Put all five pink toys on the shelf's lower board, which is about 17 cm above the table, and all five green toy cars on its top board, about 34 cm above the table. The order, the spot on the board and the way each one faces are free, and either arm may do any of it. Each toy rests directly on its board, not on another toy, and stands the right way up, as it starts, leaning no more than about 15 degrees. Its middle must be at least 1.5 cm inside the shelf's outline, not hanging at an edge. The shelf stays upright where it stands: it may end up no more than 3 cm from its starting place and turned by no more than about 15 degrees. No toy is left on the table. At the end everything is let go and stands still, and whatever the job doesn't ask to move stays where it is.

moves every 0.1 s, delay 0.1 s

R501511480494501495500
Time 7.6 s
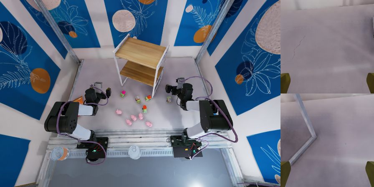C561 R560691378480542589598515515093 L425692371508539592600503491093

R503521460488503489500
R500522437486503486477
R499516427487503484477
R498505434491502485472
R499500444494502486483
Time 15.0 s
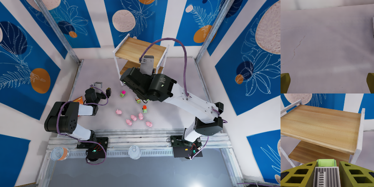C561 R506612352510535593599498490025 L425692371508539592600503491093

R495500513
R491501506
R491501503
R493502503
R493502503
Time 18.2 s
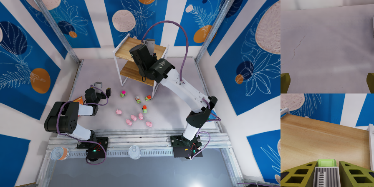C561 R508613380511536593599498489025 L425692371508539592600503491093

R492494543502496502490
R492494543502496502490
R494497536501496500490
R496502529499497499490
R495501517502497501490
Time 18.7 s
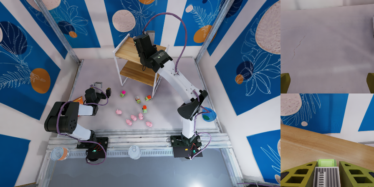C561 R509614395512537592599498488025 L425692371508539592600503491093

R494501509504497503490
R492511506502497502490
R492512504501498501490
R495499501502498502490
R496499500
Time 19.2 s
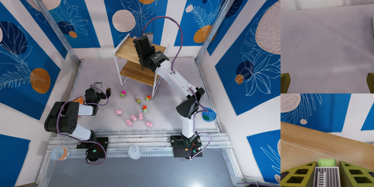C561 R508620399512537592599497488025 L425692371508539592600503491093

R497499499
R497499498
R498499498
R498499498
R498499498
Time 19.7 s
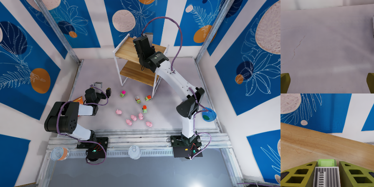C561 R507620399512536593599498488025 L425692371508539592600503491093

R498499498
R498499498
R498499498
R499499498
R499499498
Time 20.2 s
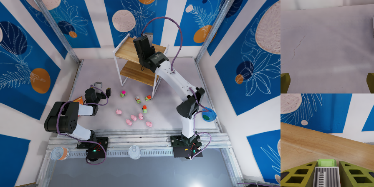C561 R507620399511536593599497489025 L425692371508539592600503491093

hold
hold
hold
R501497499501500500531
R502494499501500500531
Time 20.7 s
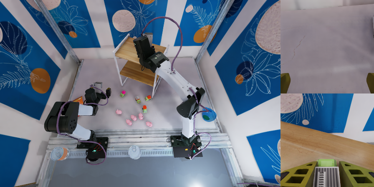C561 R507621399510537592600497491043 L425692371508539592600503491093

R502496499500500500522
R503497499
R505488488500503500500
R506479477500504499500
R506466468500503500500
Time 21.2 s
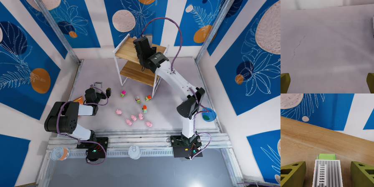C561 R507623397510540591599494492054 L425692371508539592600503491093

R503454460502501502500
R496457445499494503500
R490469433496488503500
R489477421497484506500
R488483416499481510500
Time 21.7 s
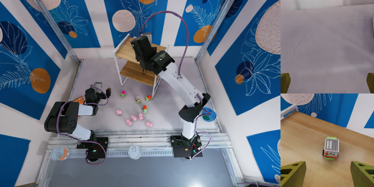C561 R503610376497543590600495506054 L425692371508539592600503491093

R495504415497480509506
R497517419496480508506
R498532427495481507510
R498539432494481506507
R499547438494481506500
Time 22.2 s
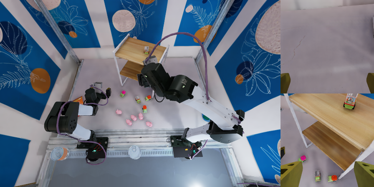C561 R506622339471552581593496536066 L425692371508539592600503491093

R500550441494482506500
R501553446494482506500
R500554449494483505500
R500557453494484505500
R499559455494484505500
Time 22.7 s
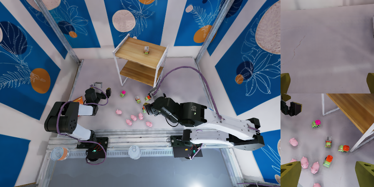C561 R512650314454562564580497560066 L425692371508539592600503491093

R496561459495485506500
R493560463495485508500
R488559478498489507494
R485557492501493506493
R485545502502497504500
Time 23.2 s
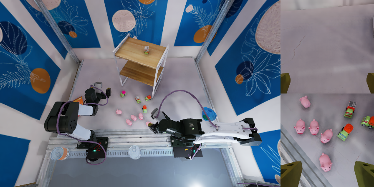C561 R516685300446568550566497575060 L425692371508539592600503491093

R487533506502500503500
R485510506502501505500
R487499506502502506500
R488491505502501506500
R491492505502501505500
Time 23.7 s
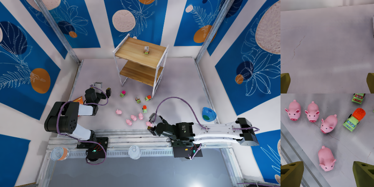C561 R515693300446568549565496576060 L425692371508539592600503491093

R492494505501501504500
R493494505501502504500
R495496503501501503500
R496497502
R498498502
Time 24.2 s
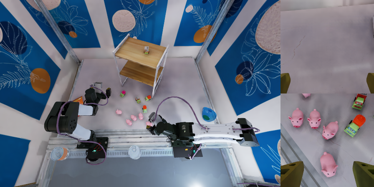C561 R513691301443565550565499576060 L425692371508539592600503491093

hold
hold
hold
hold
R492500497502490503500
R482499493503479507500
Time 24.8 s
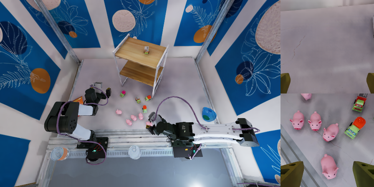C561 R512691302441564549563498578060 L425692371508539592600503491093

R482513494503471505500
R482522494502467504500
R484522494502469503500
R485518492502472504500
R484511490502474506500
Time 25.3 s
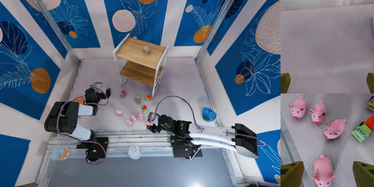C561 R512703304434567535544497590060 L425692371508539592600503491093

R485506492503476507500
R485504494502479507500
R488506494502481506500
R491506494500485504500
R494505494500488504500
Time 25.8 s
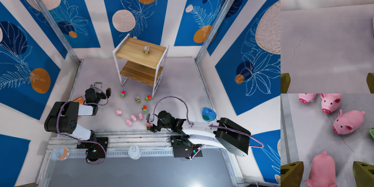C561 R511710305429567522527497596060 L425692371508539592600503491093

R494501494499492503495
R496499494499495503495
R497498494498496502492
R497498494498496502494
R498498494498496502492
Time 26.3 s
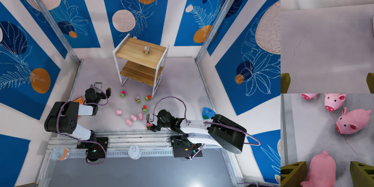C561 R511711305428567520524496597049 L425692371508539592600503491093

R498498494498497502495
R498498494498497502492
R497498493498497502494
R498499494498497501466
R499500495498498501469
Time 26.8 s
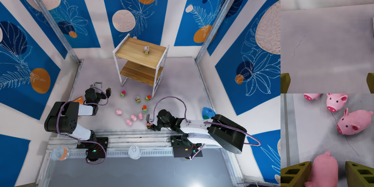C561 R510711304427566518522498598031 L425692371508539592600503491093

R499500497499499500478
R500500498499499500479
R500500499500500500479
hold
R499494502499502499490
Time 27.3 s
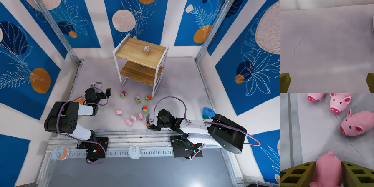C561 R510711303427566517521499598030 L425692371508539592600503491093

R499488506499505498490
R501476512499514497490
R501466519499523497490
R497450530500537500490
R497444539500549501490
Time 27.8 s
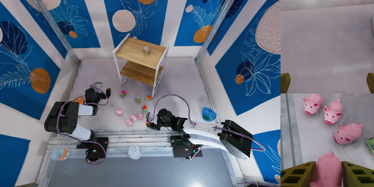C561 R508700306427563526533498594030 L425692371508539592600503491093

R495448543500555501490
R496453546501558500490
R498460547502558500490
R501462547504558500490
R503460547508558501490
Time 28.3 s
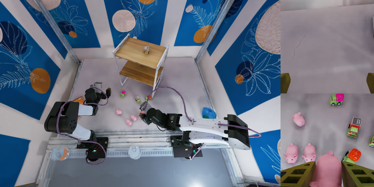C561 R497679321455562564582500557030 L425692371508539592600503491093

R503459546510557501490
R507461547513556499490
R511463549514555497490
R513466546515551495490
R515468543515546492490
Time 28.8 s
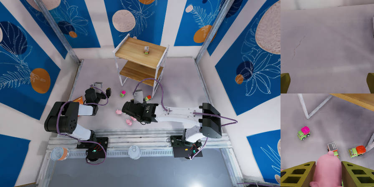C561 R488667338494557582600502505030 L425692371508539592600503491093

R518473540514541490490
R518476537513535489490
R517482538511529489490
R516485542510523489490
R524490539508516488490
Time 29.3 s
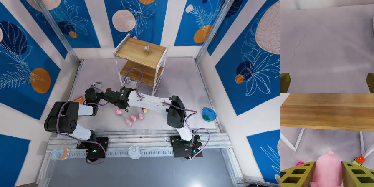C561 R484661355527552581593507464030 L425692371508539592600503491093

R532495534506509486490
R529496520504504486490
R519495510504502487490
R510486504506500491490
R508484502506500492490
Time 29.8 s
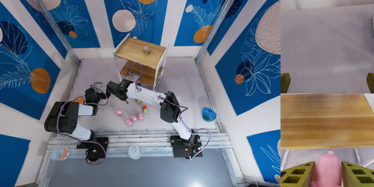C561 R491664364537550578590501456030 L425692371508539592600503491093

R508484502506500492490
R508484502506500492490
R508485502506500493490
R507487501505500494490
R506490500503500495490
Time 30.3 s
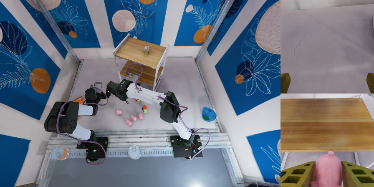C561 R492662365539545580590499456030 L425692371508539592600503491093

R505493499502500497490
R503495499
R501497499
R500498499
R500498499
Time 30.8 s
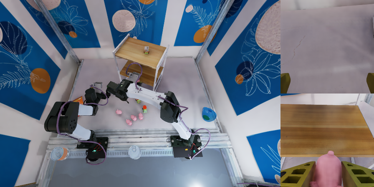C561 R493661365541543581590497456030 L425692371508539592600503491093

hold
hold
hold
R499502499
R499502499
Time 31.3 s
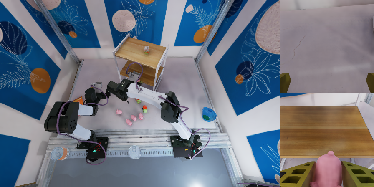C561 R493660365540543581590498456030 L425692371508539592600503491093

R499502499
R499502500
R499502499
R499502499
hold
R499502499
R497506510497498503490
R495510520496496505490
R501514533497496506490
R507514544499497506490
R512511546500498505490
R510507543501498505490
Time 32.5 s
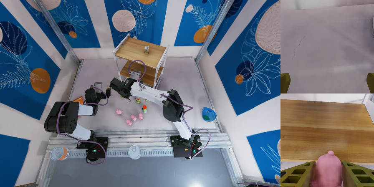C561 R497665375539546580591494459030 L425692371508539592600503491093

R506503537501497505490
R504500534502497506490
R505498533502498506490
R506496534502498506490
R505490534504499507490
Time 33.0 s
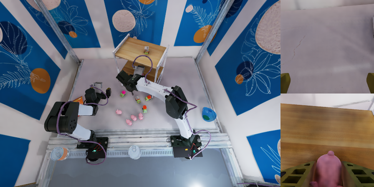C561 R501667385537547580592493461030 L425692371508539592600503491093

R503484535506499509490
R504493526506501506490
R505501519505502504490
R504505512504502502490
R505507509504503501490
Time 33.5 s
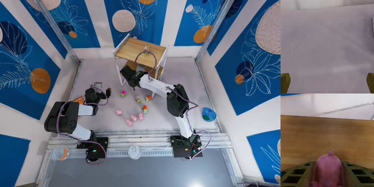C561 R503666390537546580592495460030 L425692371508539592600503491093

R505505509504503501490
R504502510505503502490
R503501510505503502490
R503500510504503502490
R503500510504502503490
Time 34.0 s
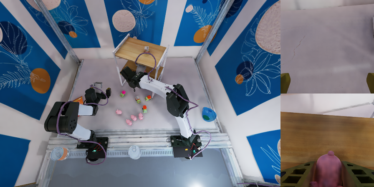C561 R504667389538546580591494460030 L425692371508539592600503491093

R503500510504502503490
R503501509504502502490
R502500507503502501490
R500501504
R499502502
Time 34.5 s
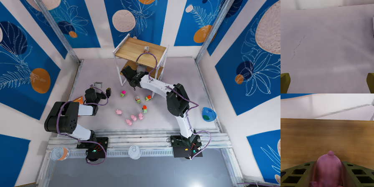C561 R505666392539544581591497458030 L425692371508539592600503491093

R499503501
R499504500
R499504500
R499504500
R499504500
R499504500
R499504500
R499503500
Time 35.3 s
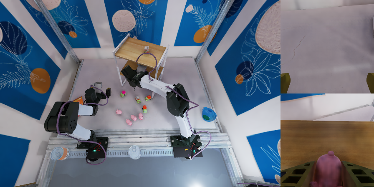C561 R505666392539543581591498458029 L425692371508539592600503491093

R499502500
hold
hold
hold
hold
R499497500500500501528
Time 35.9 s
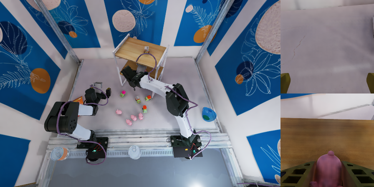C561 R505667392539543581591497458032 L425692371508539592600503491093

R499496501500500501528
R500498500500500500522
R502502498
R501499485
R499493472
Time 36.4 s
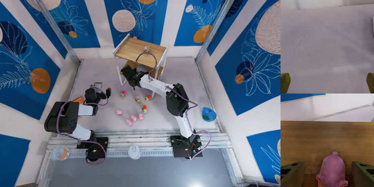C561 R505666392539543581590498457057 L425692371508539592600503491093

R498491460499500498500 L501504499498501500500
R493487450 L502507497496502500500
R492480443501497500500 L516509480491510500500
R495474440502496501500 L530510464486518500500
R498471430499490503500 L546484455489527499492
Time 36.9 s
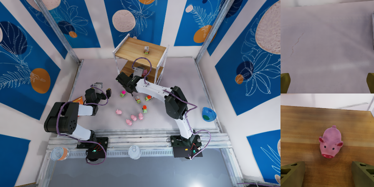C561 R498666377537543582592494462057 L427692368512543590599502486093

R498472422494485506500 L557464453493533499492
R512470424493477506500 L567460455497535498473
R524468431492472507500 L572466460498535499477
R549476450492472506500 L562497486500525499480
R559481467494473507500 L547521510502514500491
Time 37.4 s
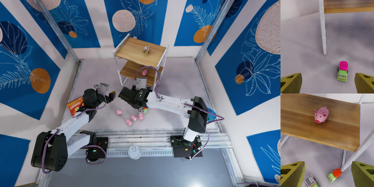C561 R506655349514550586599494487057 L451675354547539579586501448059

R562491488496474505500 L526539518498505501495
R560496504498475504500 L512541515496501502500
R550497524501478504500 L504513510
R540497535504478504500 L501498508505499499500
R533499552506481504500 L501494505505499499500
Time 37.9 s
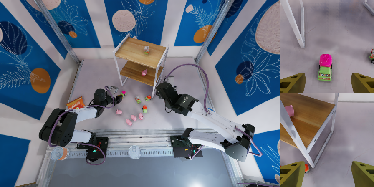C561 R543654354502554584600497499057 L458690358551547572582498443055

R528501563507482503500 L500496503503499499500
R524493572509484504500
R522488576511485503500
R522482574513488504500
R523474571516492504500 L500503499
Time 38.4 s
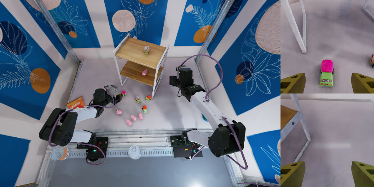C561 R562663379504559581600496498057 L458689359551544574582499443055

R517484554512495503500 L500503499
R513497539508496502500 L500503499
R502494522507495503500
R495486514508494503500
R490477511510493503500
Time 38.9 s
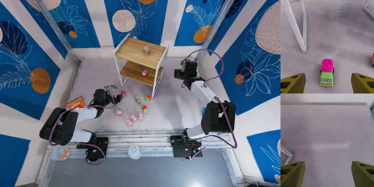C561 R572669391507560580600495495057 L458690359551545574583499444055

R489474510511493503500
R490476509511493503500
R490477509510494503500
R491479507509495503500
R494483505507496502500
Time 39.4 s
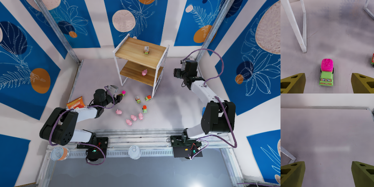C561 R570666393503556583600497499057 L458690359551545574583499444055

R496486503505498501500
R499489501504499501500
R500492500
R501494499
R501496498
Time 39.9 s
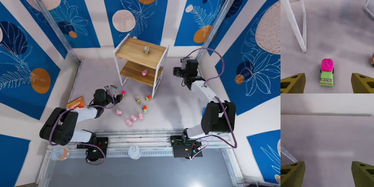C561 R568662394500552585600499501057 L458690359551545574583499444055

R501499498
R501502499
R501503499
R501503499
R501503499
R501503499
R501503499
R501503499
R501503499
R501503499
R500503499
R500503499
R500503499 L506495512506505500500
R500503499 L512491524512509499500
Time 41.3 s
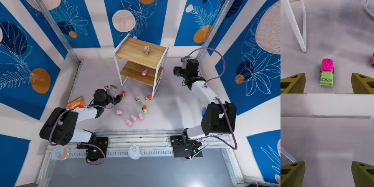C561 R569661394500551586600499501057 L458692359551545573582499443055

R500503499 L519502528511511499500
R500503499 L524503530512512498500
R500503499 L523505526511511498500
R500503499 L520507522509509498500
R500503499 L517503518507507498500
